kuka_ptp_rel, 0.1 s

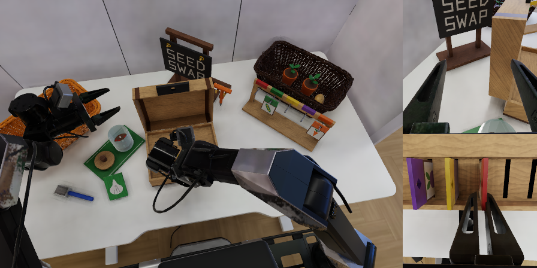R joints 56 130 -91 37 -19 53, 295 -7 84, 42 0 -91, 0 -100 0, 10. L joints 1 135 -64 -62 -67 7, 483 180 190, 39 -92 -6, -92 -39 0, 70. Camera 45 7 757, 46 -9 -89, -18 -98 0

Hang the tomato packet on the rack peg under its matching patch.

R: PTP_REL {A1 0.06, A2 0.09, A3 -0.11, A4 0.18, A5 -0.10, A6 -0.01}
R: GRIP(0.0)
L: GRIP(70.8)
